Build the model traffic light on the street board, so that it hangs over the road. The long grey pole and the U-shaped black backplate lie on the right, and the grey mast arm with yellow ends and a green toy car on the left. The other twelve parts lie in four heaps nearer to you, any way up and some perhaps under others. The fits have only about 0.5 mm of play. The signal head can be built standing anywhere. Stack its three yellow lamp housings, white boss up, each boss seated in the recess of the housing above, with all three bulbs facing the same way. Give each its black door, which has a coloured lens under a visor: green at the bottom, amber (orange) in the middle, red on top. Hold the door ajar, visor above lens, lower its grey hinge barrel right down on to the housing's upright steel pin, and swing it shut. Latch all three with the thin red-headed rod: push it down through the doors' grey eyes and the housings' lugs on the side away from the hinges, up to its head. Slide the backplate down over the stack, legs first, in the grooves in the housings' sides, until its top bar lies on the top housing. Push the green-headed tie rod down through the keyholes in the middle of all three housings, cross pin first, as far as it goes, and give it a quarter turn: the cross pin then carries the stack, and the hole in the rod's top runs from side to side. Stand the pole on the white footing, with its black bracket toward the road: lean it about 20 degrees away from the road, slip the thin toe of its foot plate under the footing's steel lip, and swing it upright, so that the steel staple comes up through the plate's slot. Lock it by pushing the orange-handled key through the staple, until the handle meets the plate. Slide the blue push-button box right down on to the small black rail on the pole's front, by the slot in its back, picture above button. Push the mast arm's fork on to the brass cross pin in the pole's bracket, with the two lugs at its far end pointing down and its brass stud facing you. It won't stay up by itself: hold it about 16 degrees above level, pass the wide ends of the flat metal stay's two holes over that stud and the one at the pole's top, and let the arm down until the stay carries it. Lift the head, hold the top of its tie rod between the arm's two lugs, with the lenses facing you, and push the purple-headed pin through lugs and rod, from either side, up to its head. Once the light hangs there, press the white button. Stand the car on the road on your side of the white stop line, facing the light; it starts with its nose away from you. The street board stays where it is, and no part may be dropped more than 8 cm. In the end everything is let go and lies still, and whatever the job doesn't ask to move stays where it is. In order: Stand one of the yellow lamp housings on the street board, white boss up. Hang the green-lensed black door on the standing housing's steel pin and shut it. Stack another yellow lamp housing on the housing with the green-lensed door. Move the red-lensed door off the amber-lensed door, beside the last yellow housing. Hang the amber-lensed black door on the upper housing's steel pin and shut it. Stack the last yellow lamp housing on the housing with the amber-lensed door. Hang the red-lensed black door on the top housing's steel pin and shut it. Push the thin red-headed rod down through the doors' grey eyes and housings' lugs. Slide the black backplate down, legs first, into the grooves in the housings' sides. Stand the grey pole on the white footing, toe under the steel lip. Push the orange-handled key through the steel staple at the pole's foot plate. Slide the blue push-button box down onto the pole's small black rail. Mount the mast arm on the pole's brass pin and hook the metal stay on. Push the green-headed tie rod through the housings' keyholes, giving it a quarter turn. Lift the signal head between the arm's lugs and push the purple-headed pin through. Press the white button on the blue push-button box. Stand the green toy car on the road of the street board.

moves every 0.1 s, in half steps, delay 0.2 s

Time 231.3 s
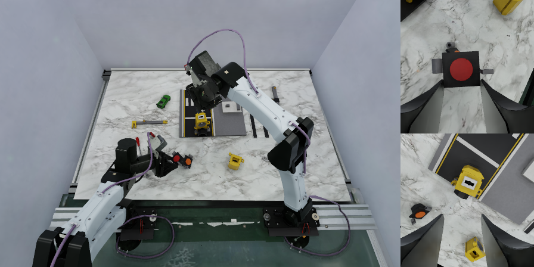C560 R504662369471587541582500557044 L478691328581538544556469424043

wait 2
L517498481470498497490
L533498462439494494490
L565472437421502494490
L586454416413508495490
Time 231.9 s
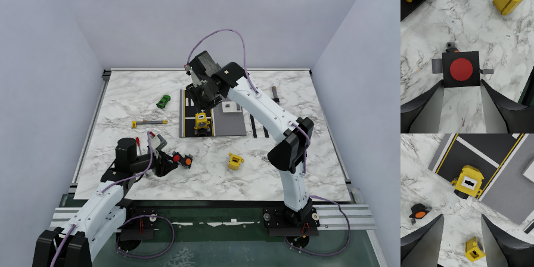C560 R504662369471587541582500557044 L480689327582540541556463426043

L590438401419514502490
L585430396423516506490
L569436391423510515490
L560440386422506522490
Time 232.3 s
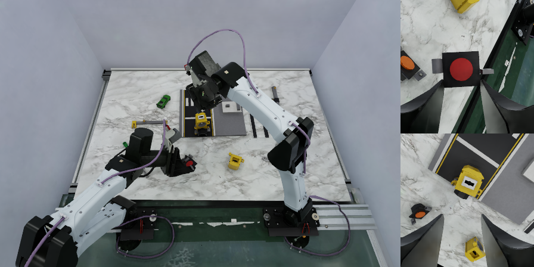C560 R504662369471587541582500557044 L495677316587547515544438435043

L551450391421492538490
L549458399418480551490
L544482434430462561490
L538508468439448567490
